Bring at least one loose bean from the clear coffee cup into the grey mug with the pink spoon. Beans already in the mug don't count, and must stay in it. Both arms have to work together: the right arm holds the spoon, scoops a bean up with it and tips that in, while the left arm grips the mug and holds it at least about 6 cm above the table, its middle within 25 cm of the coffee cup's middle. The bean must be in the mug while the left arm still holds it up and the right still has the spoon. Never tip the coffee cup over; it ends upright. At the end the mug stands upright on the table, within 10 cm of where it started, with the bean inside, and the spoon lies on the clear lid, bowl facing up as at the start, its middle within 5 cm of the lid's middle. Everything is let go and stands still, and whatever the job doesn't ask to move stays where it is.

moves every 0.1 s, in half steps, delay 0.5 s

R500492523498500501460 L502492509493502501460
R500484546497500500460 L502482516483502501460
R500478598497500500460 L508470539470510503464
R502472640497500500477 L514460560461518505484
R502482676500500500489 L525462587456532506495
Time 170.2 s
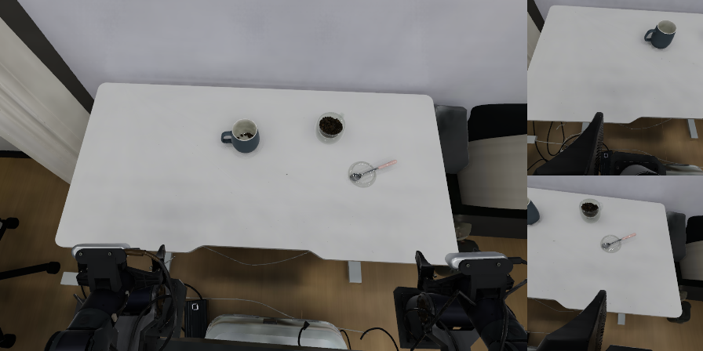C568 R592669279501565576600493505100 L441669281500569572600498501100

R503492693 L531466605456540506500
R506510698507500499500 L538480617461550502500
R512522698512502499500 L543490624466554501500
R521538694514504499500 L545504627473558498500
R532548691516508498500 L542512629479558496500
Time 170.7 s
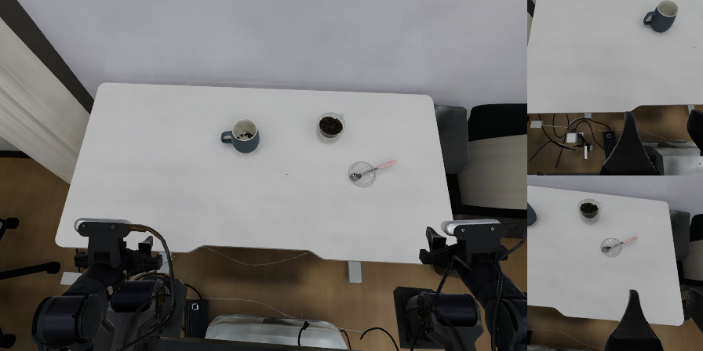C568 R592668294501570571600494505045 L442665286502582558600501495051

R540558679519500488500 L541522631485558491500
R546562670521490478500 L538530630489556489500
R543562644518468458500 L533544631493552488500
R538558620516450442500 L528548630497550487500
R526556592511436433500 L524558628503548485500
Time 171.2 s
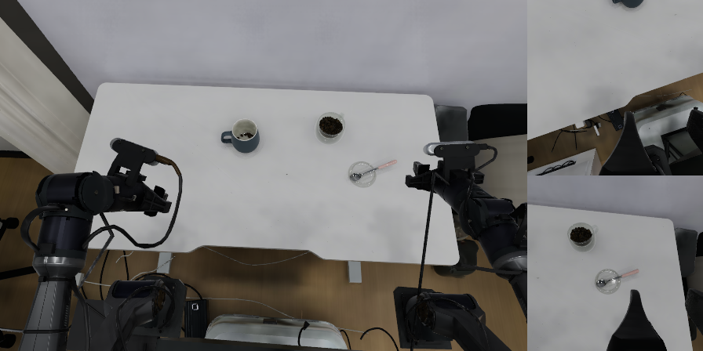C568 R594675332502570571600494504044 L449662309514594530592498462051

R518554572509430430500 L521564628505546484500
R513556553506426432500 L518574625508544481500
R513560540504422434500 L518580621509542483500
R510568525504420436500 L515588615512540483500
R505574516503416439500 L516592609514540482500
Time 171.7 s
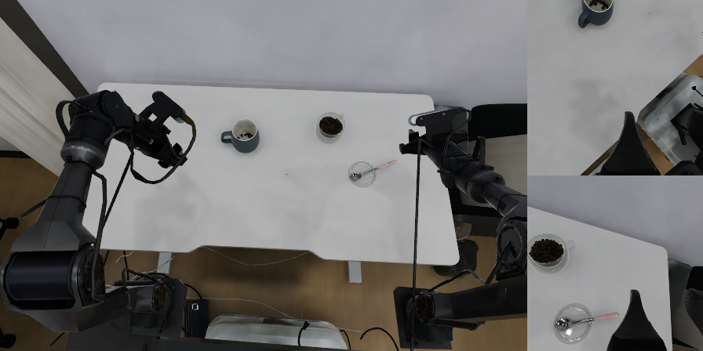C568 R603690361505564577594472518044 L455671335529595512570488430051

R498580501504414446500 L516602602517538482500
R496582488504412449500 L516608596517536482500
R490590470504408456500 L517614588518532484500
R487596457505404461500 L519620579518532484500
R483596442506406472500 L516614563516526485500
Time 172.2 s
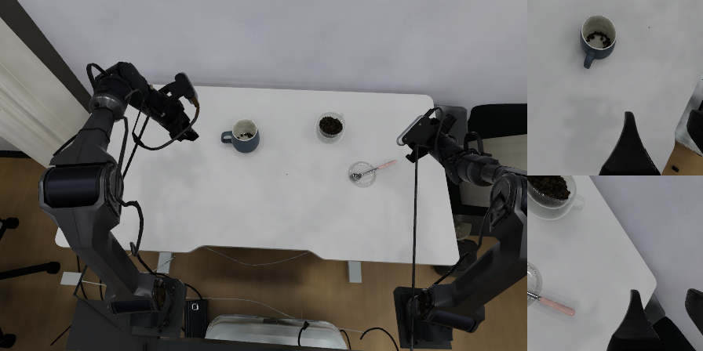C568 R607704369492563577552437557044 L459688359542591505544485411051

R480596429507410479500 L513606553515522486500
R481574436504430489500 L508580537513516490500
R484554447504446495500 L505558526511512491500
R488526469503470500500 L502530516505506494500
R493512485503484500500 L501512512
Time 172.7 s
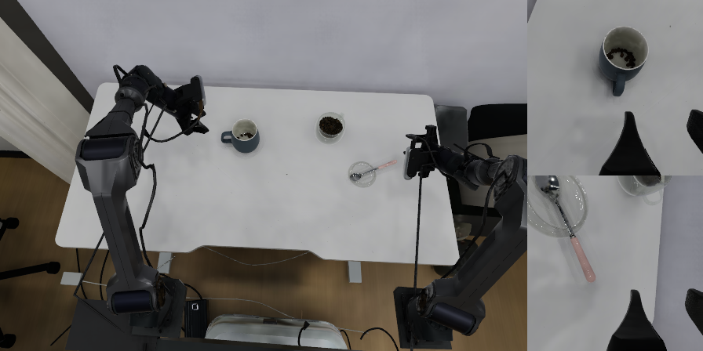C568 R607724364465569564483428568044 L463715378553585503517492402051

R495504494501494502500 L501502507
R496502498
R496502498
R496502498 L502502496
R498502497 L502502496
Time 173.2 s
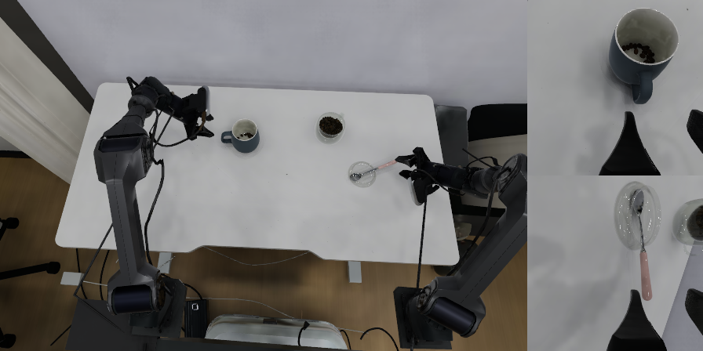C568 R605734355450570551458429557044 L464727383556583503508498400051

L502500496
L502500496
hold
hold
hold
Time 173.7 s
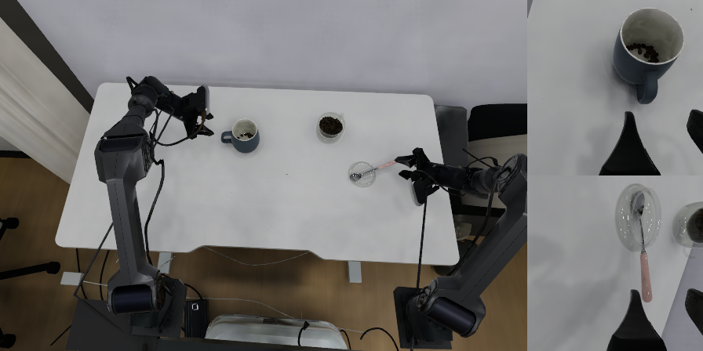C568 R605735355448569550458428555044 L463727384557582504509498400051

R491514507
R479526516
R471540528
R464548538
R473544536
R480538530
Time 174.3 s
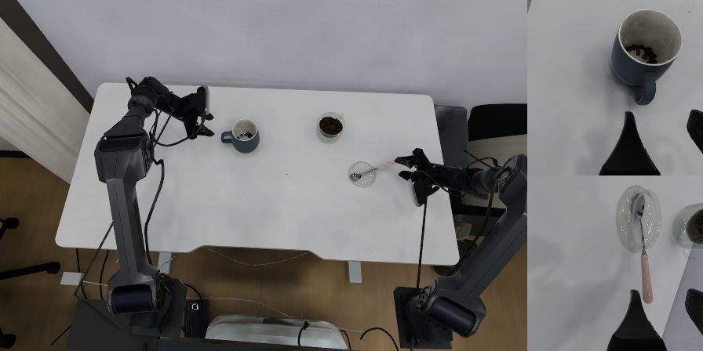C568 R605735355448569550458428556044 L464727383558582503509498400051

R490522520
R499512511
R502506506
R502504503
R502504503
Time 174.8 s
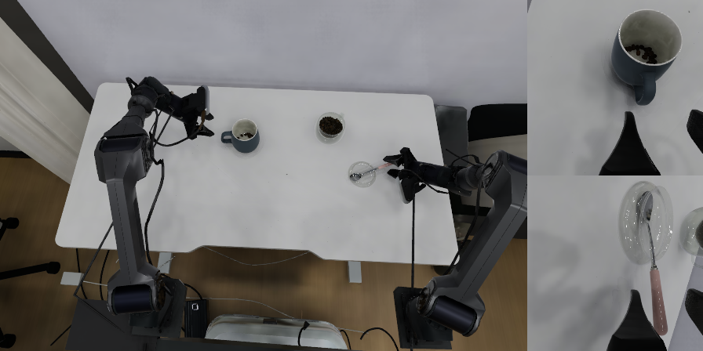C568 R598743360446568549458427554044 L464727383558582503509498400051

R502504503
R502504503
hold
hold
hold
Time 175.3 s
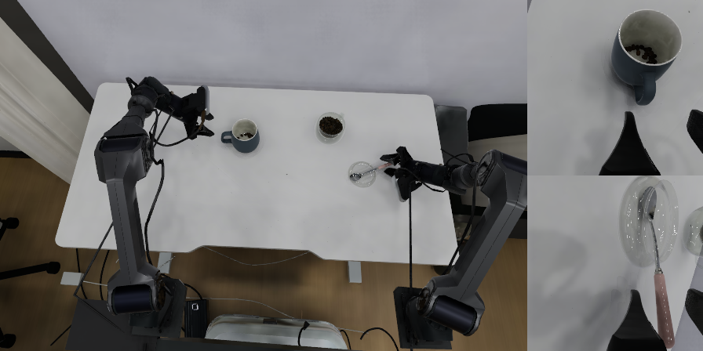C568 R598744361447569550458428555044 L464727383558582503509498400051

hold
R500500500500502500460
R500500500500502500460
R499500498500500500470
R498500497500500500490
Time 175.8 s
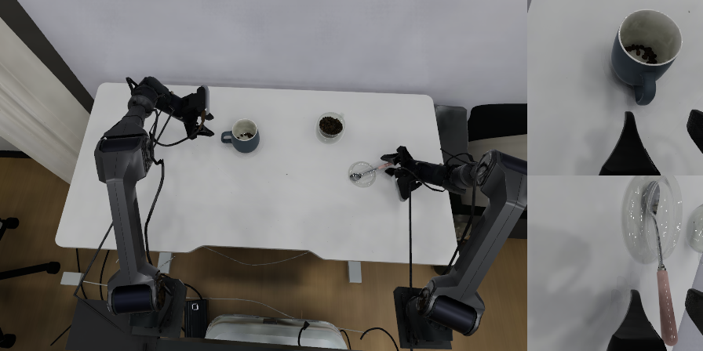C568 R598745362448569550458428555044 L464727383558582503509498400051

R498500497500500500490
R498500497500500500490
R508492491500510500490
R519484485500522500490
R523480477500538500490
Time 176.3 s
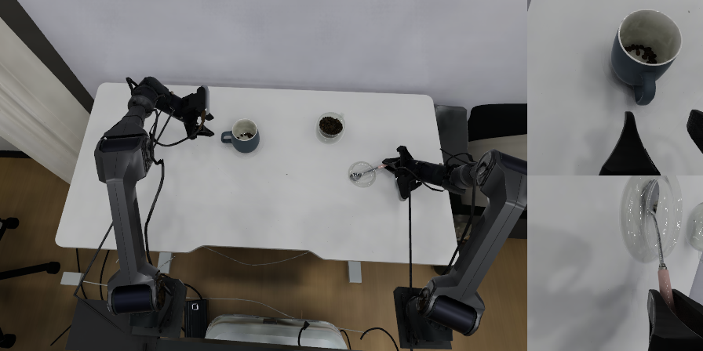C568 R599745362449569551458428556010 L464727383558582503509497400051

R526480472502550499490
R521486468502558499490
R513492467503560498490
R499496476506552498490
R490496487508542497490
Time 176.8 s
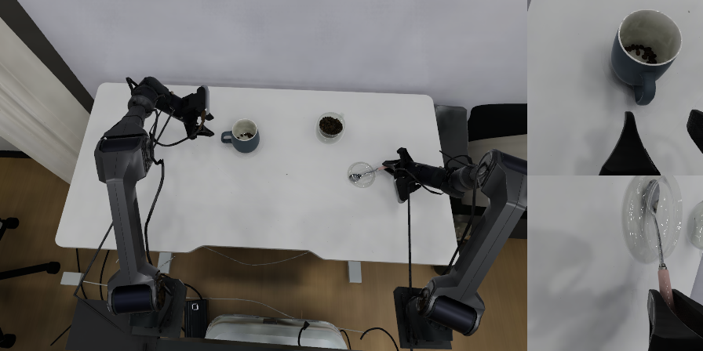C568 R599745360452570553462429559010 L464727383558582503509497400051

R496494498508526497490
R498494504506512498490
R502492506506504501490
R501494504
R500494503
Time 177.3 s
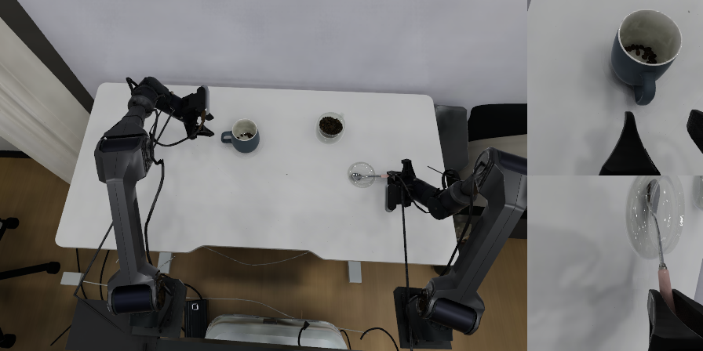C568 R600745351477571566488430570010 L464727383558582503509497400051

R500494503
hold
hold
hold
hold
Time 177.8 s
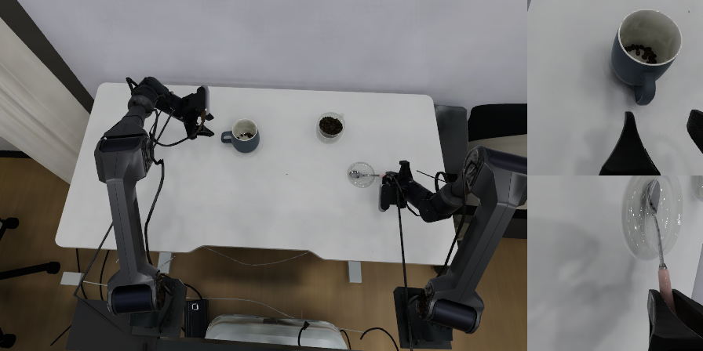C568 R600744352481570569490429570010 L464727383558582503509497400051

hold
hold
hold
R500500500500500500534
R500502500498500501534
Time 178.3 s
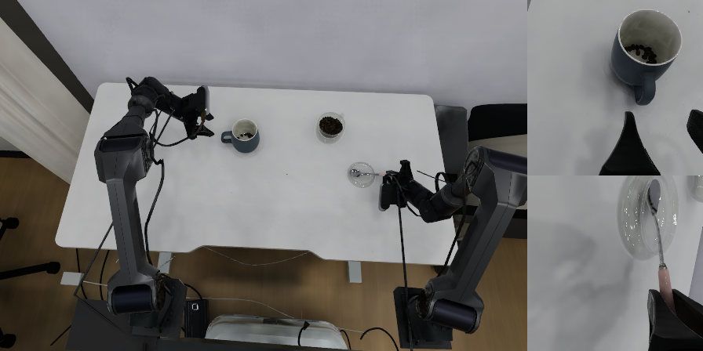C568 R600743352481569570491428569010 L464727383558582503509497400051

R500502500498500501526
R500502500500500500507
hold
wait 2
R500502500493494508500 L516518501500502500500
R498502501488488517500 L531536501501504502500
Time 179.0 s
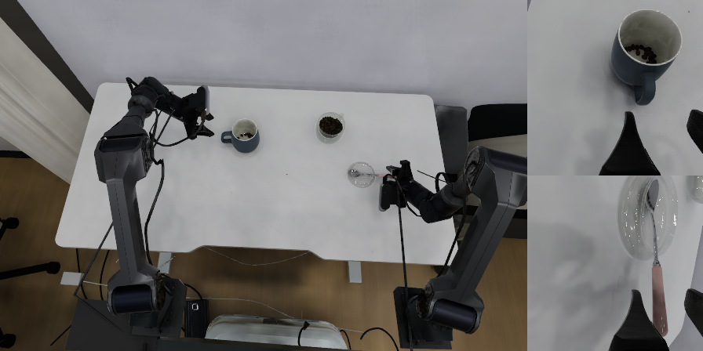C568 R600743352481569569491428569043 L464727383558582503509497400051

R497504500479478534500 L545556503501506502500
R497502502473470546500 L558568506503506500500
R496504498472470542500 L552560508503506500500
R495508491476474534500 L541548511
R497508490483484518500 L525526513
R499504496492494509500 L513510513
L507502512
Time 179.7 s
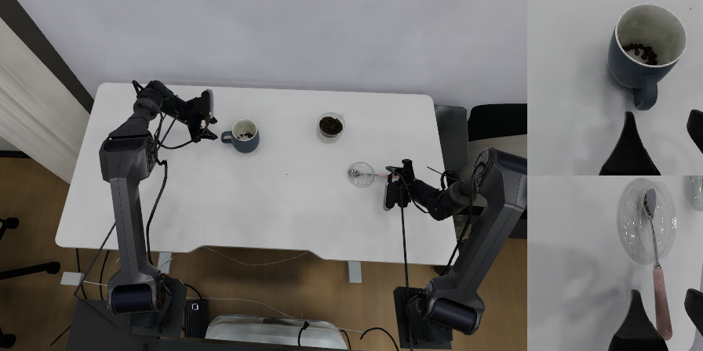C568 R599744353463569562496432574043 L468734382558582500507496400051

R499496506 L506500511
R501496507 L506500511
R501496507 L506500511
R501496504 L505500509
L504500505
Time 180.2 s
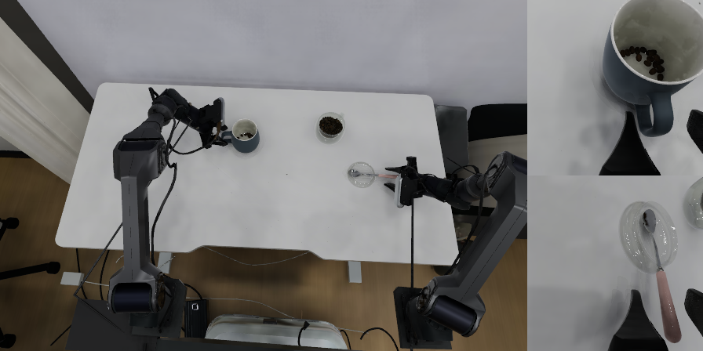C568 R598745351447569549497441580043 L473740382558582499505495400051

hold
hold
hold
hold
R498502501500500500460 L503504500500500500460
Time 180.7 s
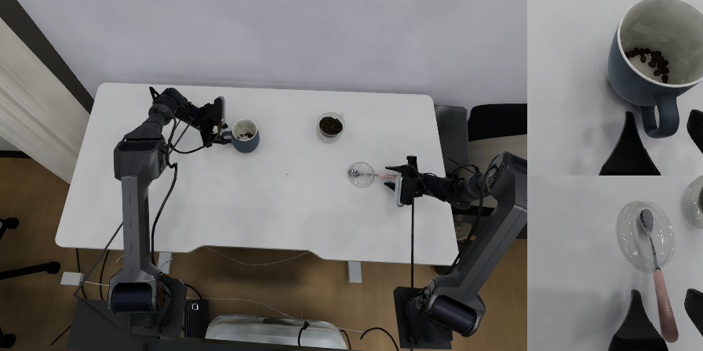C568 R598745352447569549497440580043 L473740383558582501505497400051

R498504504500500500460 L506506501500500500460
R498504504500500500471 L506506501500500500464
R497504502500500500490 L503502500500500500483
R497504500500500500490 L503502500500500500486
R496502498498500501490 L503502500500500500486
R496504498 L503502500500500500486
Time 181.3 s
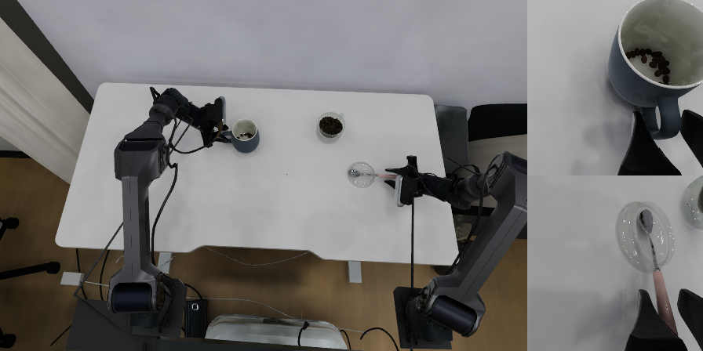C568 R599745352447569549497440580011 L474740383557582501505497400017

R497504500
R510494497 L502488499
R525486493499498498490 L502474499
R526460488499504498490 L508454501
R525432486500512497490 L516434501500498500490
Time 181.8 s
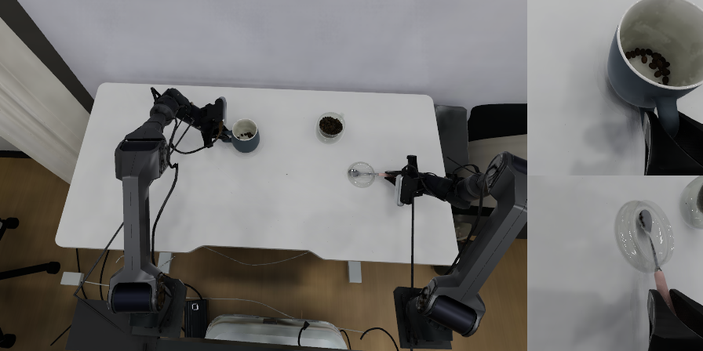C568 R599745352447568550498440580010 L474740383557582501505498400016

R502408483499530493490 L534424504
R483400478496544488490 L550416509
R460402488490560477490 L564420511
R442404500486568473490 L570424509
R430412534480562465490 L572424508
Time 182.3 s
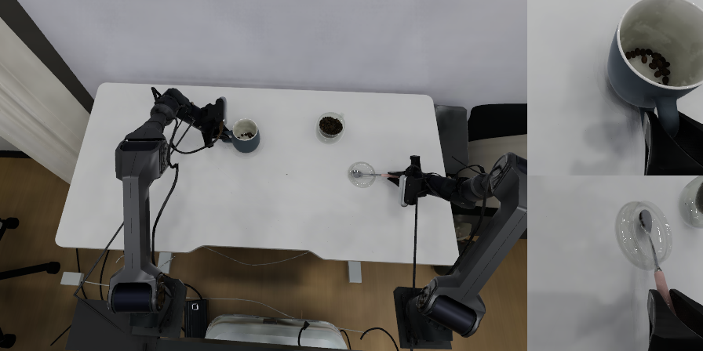C568 R601742351446568549498440580010 L474740383557582501505497400016

R427420556473554462490 L569424507
R430430577463536455490 L570426509
R435430589456520450490 L570428512
R437442585450508448490 L570434512
R438460573443502446490 L570444512
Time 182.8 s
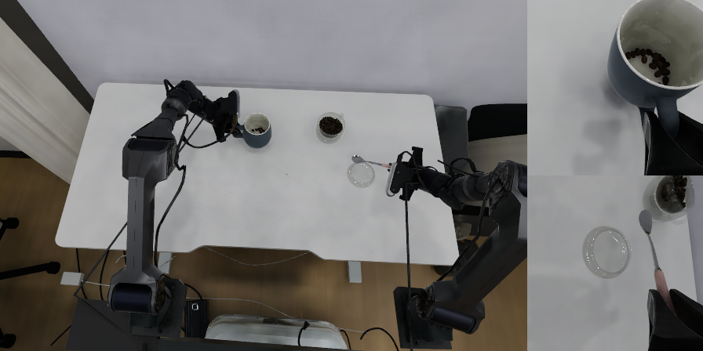C568 R593722350473576559516443581010 L485733384556583501506496400016

R457480549450500452490 L558458506
R471490528459500461490 L546466504
R488498504474500477490 L525468503
R502498493485502487490 L509466505
R508496491492500493490 L501464507
